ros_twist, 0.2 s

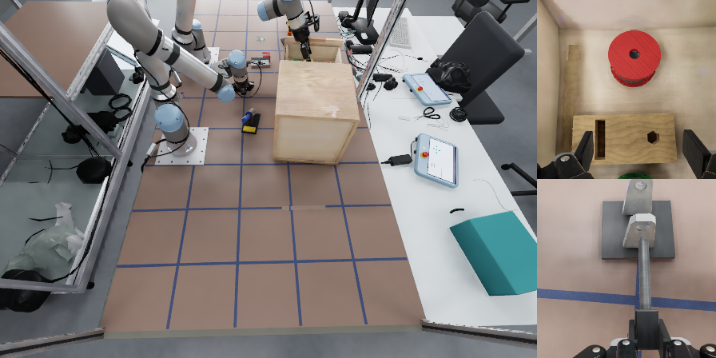R 316 -32 69, 1 38 -93, 100 8 4, 21. L 669 -24 276, 44 -6 -89, -13 -99 1, 78. Camera 424 -1124 996, 2 48 -88, 100 -2 2

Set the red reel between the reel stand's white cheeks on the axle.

right_twist: {linear: {x: 0.000, y: 0.000, z: 0.000}, angular: {x: 0.00, y: 0.00, z: 0.00}}
right_gripper: {position: 0.000}
left_twist: {linear: {x: 0.085, y: -0.012, z: -0.007}, angular: {x: -0.01, y: -0.16, z: -0.04}}
left_gripper: {position: 0.078}
